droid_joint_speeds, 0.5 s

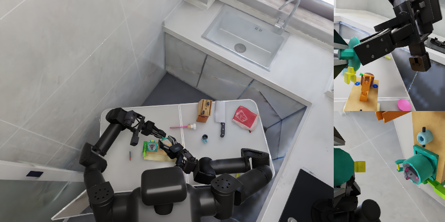R joints -44 -61 99 -144 111 23 47, 312 -20 291, 76 56 -32, -37 78 50, 63. L joints -46 30 -52 -76 0 -69 -66, 337 -10 293, -38 -81 -44, -11 51 -85, 16. Camera 76 -20 1373, 35 -2 -93, -8 -100 0

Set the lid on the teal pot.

[0.02, -0.08, 0.03, -0.07, 0.05, 0.01, 0.00, 0.38, 0.00, 0.00, 0.00, 0.00, 0.00, 0.00, 0.00, 0.96]
